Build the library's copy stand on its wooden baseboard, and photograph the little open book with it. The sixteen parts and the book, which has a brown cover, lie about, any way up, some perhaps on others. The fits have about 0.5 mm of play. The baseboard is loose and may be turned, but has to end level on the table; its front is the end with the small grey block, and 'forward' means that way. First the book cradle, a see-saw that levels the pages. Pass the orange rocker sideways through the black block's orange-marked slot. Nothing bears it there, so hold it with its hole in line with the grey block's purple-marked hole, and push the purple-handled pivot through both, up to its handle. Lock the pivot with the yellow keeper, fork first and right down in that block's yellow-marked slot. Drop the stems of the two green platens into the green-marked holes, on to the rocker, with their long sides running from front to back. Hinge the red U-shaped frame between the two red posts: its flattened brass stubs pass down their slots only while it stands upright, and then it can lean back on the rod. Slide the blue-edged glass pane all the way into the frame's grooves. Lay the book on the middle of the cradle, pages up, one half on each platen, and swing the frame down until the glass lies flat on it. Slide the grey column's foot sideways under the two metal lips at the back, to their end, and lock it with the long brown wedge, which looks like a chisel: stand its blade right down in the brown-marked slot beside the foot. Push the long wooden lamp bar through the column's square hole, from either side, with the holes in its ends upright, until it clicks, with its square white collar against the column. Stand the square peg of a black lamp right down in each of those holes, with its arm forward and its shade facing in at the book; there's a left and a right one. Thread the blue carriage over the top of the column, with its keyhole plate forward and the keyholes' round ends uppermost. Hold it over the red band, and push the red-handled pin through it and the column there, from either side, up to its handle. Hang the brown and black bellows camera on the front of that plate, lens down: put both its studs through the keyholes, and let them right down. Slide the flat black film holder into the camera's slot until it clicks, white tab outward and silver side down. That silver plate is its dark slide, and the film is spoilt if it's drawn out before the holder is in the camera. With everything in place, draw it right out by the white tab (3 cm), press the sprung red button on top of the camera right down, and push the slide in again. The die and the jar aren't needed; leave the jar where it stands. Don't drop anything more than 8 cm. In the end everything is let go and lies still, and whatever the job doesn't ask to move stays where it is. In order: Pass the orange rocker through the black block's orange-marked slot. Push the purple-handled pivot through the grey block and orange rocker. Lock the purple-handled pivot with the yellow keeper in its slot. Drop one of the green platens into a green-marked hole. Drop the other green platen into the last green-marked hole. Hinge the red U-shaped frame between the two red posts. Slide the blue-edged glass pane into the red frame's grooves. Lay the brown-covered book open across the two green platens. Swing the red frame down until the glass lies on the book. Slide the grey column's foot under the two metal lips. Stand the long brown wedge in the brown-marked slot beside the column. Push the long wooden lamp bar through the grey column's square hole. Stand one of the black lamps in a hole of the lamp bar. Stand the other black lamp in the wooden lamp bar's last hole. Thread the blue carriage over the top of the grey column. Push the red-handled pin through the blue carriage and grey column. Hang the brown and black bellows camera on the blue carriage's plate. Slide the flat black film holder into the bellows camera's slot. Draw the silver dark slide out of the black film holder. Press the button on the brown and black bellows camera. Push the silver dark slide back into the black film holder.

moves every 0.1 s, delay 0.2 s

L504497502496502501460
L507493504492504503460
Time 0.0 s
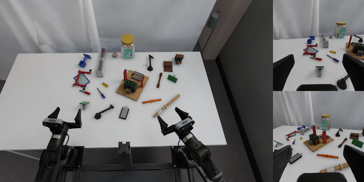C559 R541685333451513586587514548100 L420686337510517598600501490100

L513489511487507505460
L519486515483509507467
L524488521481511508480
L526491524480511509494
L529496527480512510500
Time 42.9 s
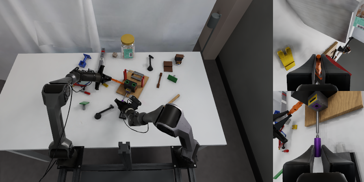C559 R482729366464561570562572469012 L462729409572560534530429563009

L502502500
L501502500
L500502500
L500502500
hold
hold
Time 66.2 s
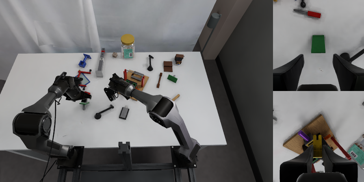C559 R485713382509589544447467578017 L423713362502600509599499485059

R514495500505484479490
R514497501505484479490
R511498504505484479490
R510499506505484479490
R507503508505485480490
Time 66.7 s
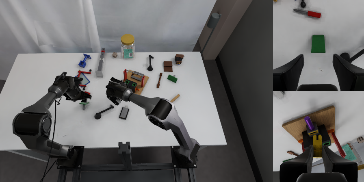C559 R489712382522582554424480561017 L423713362502600509599499485059

R506508507503487481490
R505511506502489484490
R504511503501493489490
R504511501500496493490
R503512500500498496490
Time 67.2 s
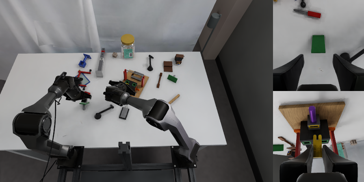C559 R491713385528572563411495545017 L423713362502600509599499485059

R503513500500498497490
R502511499
R502508499
R501505499
R501504499
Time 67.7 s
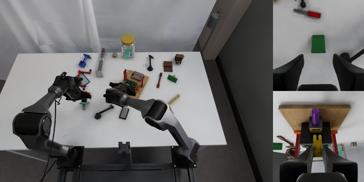C559 R491716386529571564410498543017 L423713362502600509599499485059

R502504499
R502504499
R501503500
hold
hold
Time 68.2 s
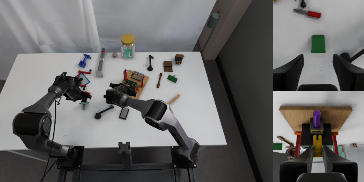C559 R492717385529571564409499542017 L423713362502600509599499485059

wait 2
R502502500498501501490
R503504500496502502490
R502506500497501501490
R503507500
R501507500
R501507499
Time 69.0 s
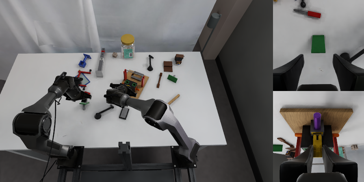C559 R492718385529572563410499543017 L423713362502600509599499485059

R501506499
R502504499
R502504499
R501504499
R502504499
R501504499
R501504499
R501503499
R502503500
R502503500
R501503500
R502503499
R502502500
R501502500
R503496501500501500490
R504491503500502501490
R503491503
R503490502
R502492501
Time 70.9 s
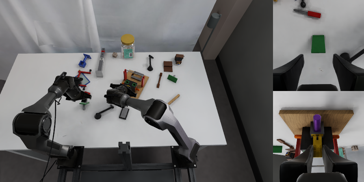C559 R492719385529573562410499543017 L423713362502600509599499485059

R502494501500501499490
R502497501
R502497501
R501498501
R501499501500500499490
R501498501
R501495501
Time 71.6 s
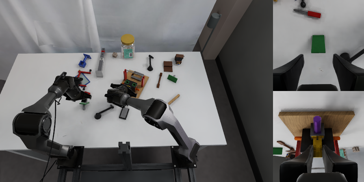C559 R492721386529573562410499544017 L423713362502600509599499485059

R501494501
R501494500
R501494500
R501494500
R501494501
R501494501
R501495500
R501495500
R501495500
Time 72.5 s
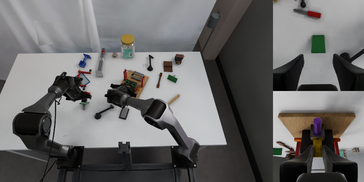C559 R492721386529574561410499543017 L423713362502600509599499485059

R501496500
R501496500
R501497500
R501497500
R501498500
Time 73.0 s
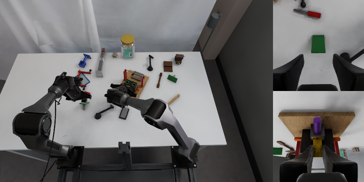C559 R492721386529573561410499544017 L423713362502600509599499485059

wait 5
R499502500
R497504499500498499490
R496505499
R496508499
R497511500
R497511500
R497514500
R497517500
R497519499
R497518499
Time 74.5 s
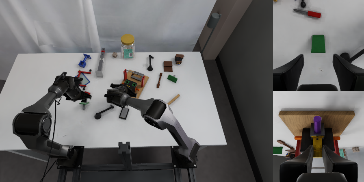C559 R492720386529573562410500543017 L423713362502600509599499485059

R497516500
R498515500
R498514500
R497514500
R497514500
R498511500
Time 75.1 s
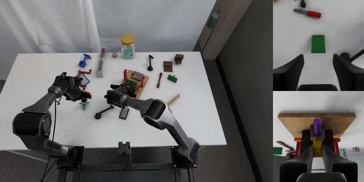C559 R492722385530572562410500543017 L423713362502600509599499485059

R498508500
R498506500
R498505500
R500500500500500500490
R500500500
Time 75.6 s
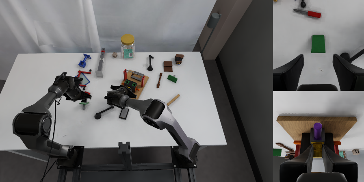C559 R492724385530572562410500543017 L423713362502600509599499485059

hold
hold
R499502500
R498504501501500501490
R498503501
R499502501
R500501500
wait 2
R500500500500500500515 L500509501
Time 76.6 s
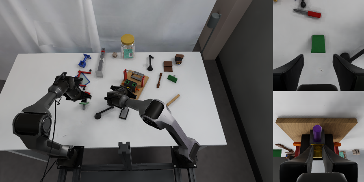C559 R492725385530572563410500543017 L423713362502600509599499485059

R500500501500500500515 L501517501
R500500500500500500512 L501524502
R499497501 L501526504
R497491498 L501524505
R495485495501500501500 L501522505
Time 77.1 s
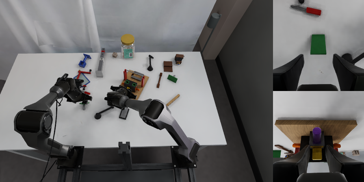C559 R492726385529572563409500542031 L423718361502600507599499485059

R493481491 L501515504
R493477488 L501508504
R492475487 L501503503
R492478491 L501501502
R493479492 L501501502
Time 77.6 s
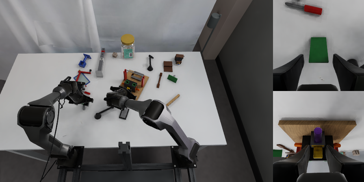C559 R491724384530572562410500543031 L423725362502600508599499485059

R493480492 L501501502
R493478492
R493478492
R492477492
R493478493
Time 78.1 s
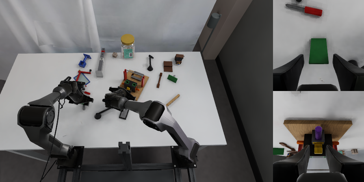C559 R490722381530572562410501543031 L423725362502600509599499485059

R494481495
R495483496
R495484497
R495484498
R495484498
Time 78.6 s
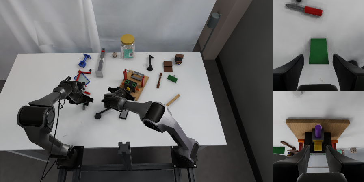C559 R490720380530572562410501543031 L423725362502600509599499485059

R495485498
R496488498
R498493498
R499497499
hold
hold
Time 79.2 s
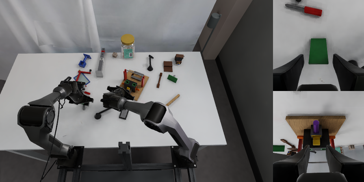C559 R488716379529572563410499543031 L423725362502600509599499485059

hold
L500500500500500500460
L500500500500500500460
L500500500500500500460
L500500500500500500464
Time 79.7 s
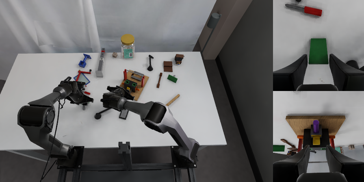C559 R488716379529572563410499543031 L423725362502600509599499485041

L500500500500500500464
L500500500500500500464
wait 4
R510491500500502503500 L500492500
R519483499501505506500 L499484500
R534472495502509510500 L500472500
R545466493503512514500 L500461501
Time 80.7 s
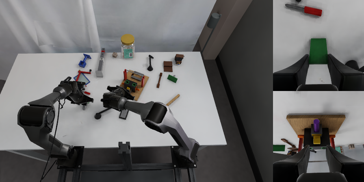C559 R489714379529572563410498543031 L423725362502600509599499485037

R552466489504513516500 L512455510507504497490
R554467486504514516500 L524454519514507494490
R548476485504512515500 L531460522516509493490
R543483484503511513500 L533466522516509492490
R539488485503510512500 L532470523516508492490
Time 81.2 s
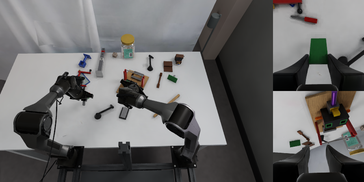C559 R508698374526573563421479557031 L427712365505599514598498482037

R525494490502506508500 L523477518512506494490
R525496489502506508500 L525480518512506493490
R528497486502507510500 L530482519513507492490
R535496482502509512500 L537481522515508491490
R525498488501507509500 L527483518512506493490
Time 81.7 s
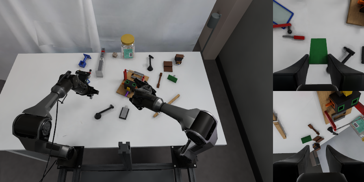C559 R523692369524574563431467565031 L438706371515595527596493472037

R522500487501507509500 L529485518511506493490
R524502485502508511500 L534486519512506492490
R528502482502509512500 L540486521514507491490
R525503482502510513500 L543485522515506491490
R521503483502510514500 L543486522516506491490
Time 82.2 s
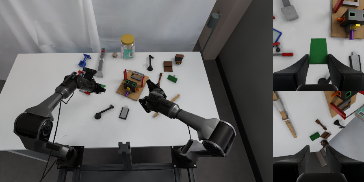C559 R534689362521575563444457571031 L451703377527588538592488462037

R519504484502510514500 L544486522516505491490
R517505485502510515500 L544487522517504491490
R514505485502510515500 L543489521517502492490
R511505487501509514500 L541490519517501492490
R509504487501511517500 L539494518519498494490
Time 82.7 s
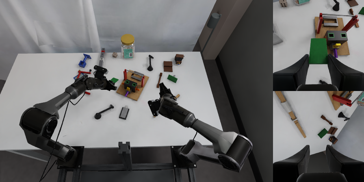C559 R544689355516576563464446576031 L469700385540576552587486452037

R508504486501512519500 L539496518520496496490
R505503486502513521500 L531501516520492499490
R502502487501513522500 L523505513520490502490
R498500489501513523500 L511509509514492503490
R495498491501512523500 L503510506508495501490
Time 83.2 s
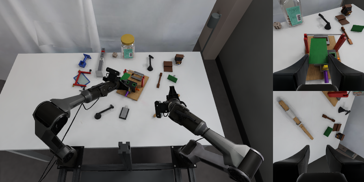C559 R548688349508578562491438578031 L486701391543558569587493452037

R492495493501512523500 L499505504504498500490
R489492495500512523500 L499499504
R487489496500511524500 L500495503
R484484498501511524500 L500494503
R482479500501511525500 L500494503
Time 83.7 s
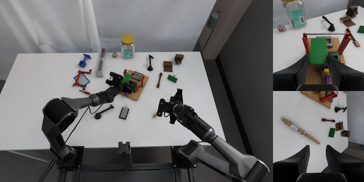C559 R546686345496578562523440577031 L487706392537553576590499456037

R481477501501511525500 L500494503
R480475502500510526500 L500495502
R480474502500509526500 L500495502
R480472502500509526500 L500496502
R480470501500509526500 L500497501
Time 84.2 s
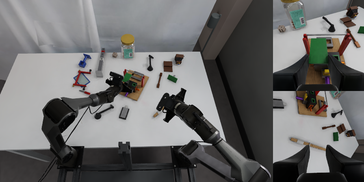C559 R540678344481575563551453572031 L487705392537553576590500456037

R481469501500509526500 L500497501
R482468501500509526500 L500497501
R483468501500508525500 L500497501
R485470501500507522500 L500498501
R488473501500505519500 L500498501
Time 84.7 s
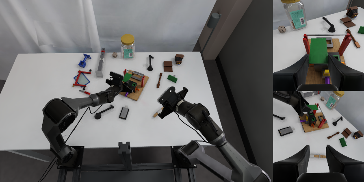C559 R533667343465568565572475565031 L487705392537553577590500456037

R491477502500504516500 L500498501
R492481502501503513500 L500498501
R493483502502503511500
R494484502502503509500
R495485503501503509500
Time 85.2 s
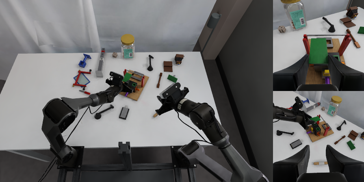C559 R530659342456561566579492560031 L488705392537552577590500456037

R495485503502502509500
R494486502502502509500
R495488503502501507500
R497490503502501505500
R497492503502501503500
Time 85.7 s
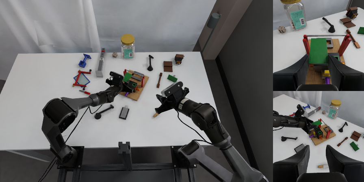C559 R529656342453558566581500558031 L488705392537552577590500456037

R498493504502501502500
R499494504502501502500
R500495504
R499496503
R499497503
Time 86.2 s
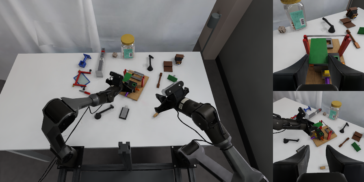C559 R528654342451556567582502558031 L488705392537552577590500456037

R500498502
hold
hold
hold
hold
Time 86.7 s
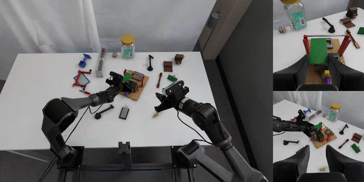C559 R528653342451555568582502557031 L488705392537552577590500456037

L500501500500500499490
L500502499501499498490
L500504499
L499508499
L499512498
L499516496
L499518496497501502490
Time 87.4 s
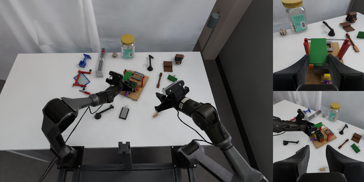C559 R528653343451555568582502557031 L488703393538549579590498457037

L498519496497501502490
L498517496497501502490
L498516496498500502490
L497514497498500502490
L497513497498499502490
